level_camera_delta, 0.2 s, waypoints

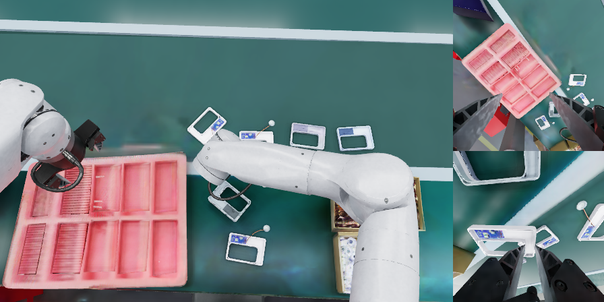R 62 1023 339, 29 90 33, -72 -2 69, 15. L -286 800 239, 0 100 0, 63 0 78, 82. Camera 1084, 0 95 32, 100 0 0

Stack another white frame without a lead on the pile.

R440495441498493500485 L500500500500500500501
